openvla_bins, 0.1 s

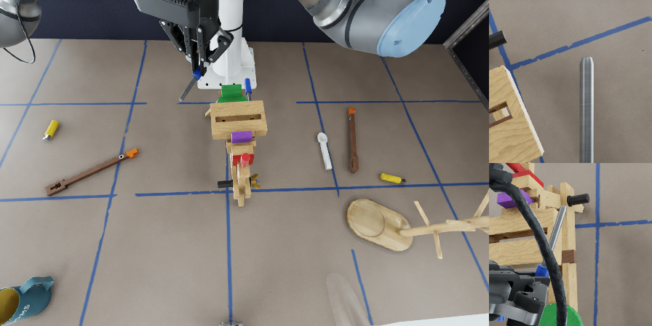R -196 -301 346, 35 51 78, -94 21 28, 27. L -95 -202 434, -14 46 87, -95 -32 2, 15. Camera 703, 5 -41 -91

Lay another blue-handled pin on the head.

128 128 128 128 128 128 78 128 126 130 129 127 127 0
